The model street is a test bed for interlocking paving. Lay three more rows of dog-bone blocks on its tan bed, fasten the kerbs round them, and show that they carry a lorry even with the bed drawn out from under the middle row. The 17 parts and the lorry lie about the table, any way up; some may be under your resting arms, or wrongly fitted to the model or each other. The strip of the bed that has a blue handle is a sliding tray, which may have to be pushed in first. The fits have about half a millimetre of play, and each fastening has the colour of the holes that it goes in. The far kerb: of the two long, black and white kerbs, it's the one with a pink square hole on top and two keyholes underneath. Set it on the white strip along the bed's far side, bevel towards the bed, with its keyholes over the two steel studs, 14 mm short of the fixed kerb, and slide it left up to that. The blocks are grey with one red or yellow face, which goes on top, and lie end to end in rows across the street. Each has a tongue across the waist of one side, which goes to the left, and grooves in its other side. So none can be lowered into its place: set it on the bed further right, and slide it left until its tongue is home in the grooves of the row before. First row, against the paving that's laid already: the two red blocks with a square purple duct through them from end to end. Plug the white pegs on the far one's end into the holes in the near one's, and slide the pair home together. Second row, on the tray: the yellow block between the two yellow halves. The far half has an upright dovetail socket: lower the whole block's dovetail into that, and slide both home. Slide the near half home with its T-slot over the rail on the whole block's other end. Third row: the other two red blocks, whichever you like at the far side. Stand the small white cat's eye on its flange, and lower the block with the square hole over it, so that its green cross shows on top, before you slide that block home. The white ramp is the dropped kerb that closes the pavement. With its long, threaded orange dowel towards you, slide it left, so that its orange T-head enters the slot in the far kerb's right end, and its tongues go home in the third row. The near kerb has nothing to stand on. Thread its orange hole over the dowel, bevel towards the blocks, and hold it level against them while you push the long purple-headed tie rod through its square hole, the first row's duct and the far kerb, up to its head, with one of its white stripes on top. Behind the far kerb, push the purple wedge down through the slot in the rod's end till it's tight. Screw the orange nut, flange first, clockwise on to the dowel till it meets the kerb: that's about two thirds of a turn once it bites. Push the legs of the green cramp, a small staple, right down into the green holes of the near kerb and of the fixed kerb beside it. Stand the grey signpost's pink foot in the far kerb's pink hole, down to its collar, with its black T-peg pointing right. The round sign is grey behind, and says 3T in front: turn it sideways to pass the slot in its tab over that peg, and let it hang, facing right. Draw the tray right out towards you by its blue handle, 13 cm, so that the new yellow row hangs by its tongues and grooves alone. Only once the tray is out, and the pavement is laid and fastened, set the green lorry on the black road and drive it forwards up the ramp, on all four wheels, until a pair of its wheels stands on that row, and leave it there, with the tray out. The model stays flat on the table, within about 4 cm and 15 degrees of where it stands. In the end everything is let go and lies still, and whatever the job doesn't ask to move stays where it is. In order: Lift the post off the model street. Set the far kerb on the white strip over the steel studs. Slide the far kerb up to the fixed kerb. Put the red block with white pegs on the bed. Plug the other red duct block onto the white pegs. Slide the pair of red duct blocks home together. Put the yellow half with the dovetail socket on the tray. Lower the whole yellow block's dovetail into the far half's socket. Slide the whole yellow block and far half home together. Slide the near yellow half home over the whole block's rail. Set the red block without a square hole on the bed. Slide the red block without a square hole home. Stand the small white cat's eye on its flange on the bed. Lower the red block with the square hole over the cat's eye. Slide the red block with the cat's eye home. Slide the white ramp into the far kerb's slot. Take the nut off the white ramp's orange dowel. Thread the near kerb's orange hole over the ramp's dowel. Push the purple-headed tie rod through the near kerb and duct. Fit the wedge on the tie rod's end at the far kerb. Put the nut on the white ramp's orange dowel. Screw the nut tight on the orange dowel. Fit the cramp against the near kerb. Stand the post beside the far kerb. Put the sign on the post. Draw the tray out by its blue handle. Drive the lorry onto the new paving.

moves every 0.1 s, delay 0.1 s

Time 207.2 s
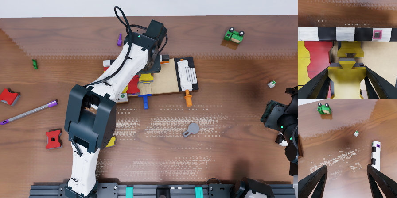C569 R594649298524570567594499466063 L494678348496596528599501511052

L505500500
L503499501
L501498501
L501498502
